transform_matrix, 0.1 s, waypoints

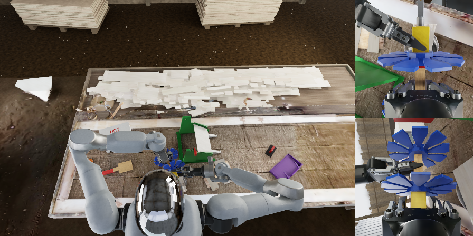R 282 -49 201, 9 95 -31, -16 -29 -94, 49. L 351 -20 177, -4 -23 -97, -42 89 -19, 22. Camera -109 -34 1412, 54 -3 -84, -4 -100 2
right matrix: 0.983 -0.159 0.094 0.282 -0.137 -0.290 0.947 -0.049 -0.123 -0.944 -0.307 0.201; gripper: 0.049
left matrix: -0.909 -0.415 -0.038 0.351 -0.397 0.889 -0.227 -0.020 0.128 -0.192 -0.973 0.177; gripper: 0.022

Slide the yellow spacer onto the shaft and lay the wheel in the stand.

right matrix: 0.983 -0.167 0.078 0.278 -0.125 -0.289 0.949 -0.049 -0.136 -0.942 -0.305 0.201; gripper: 0.050
left matrix: -0.903 -0.428 -0.031 0.353 -0.411 0.884 -0.225 -0.016 0.123 -0.190 -0.974 0.176; gripper: 0.000
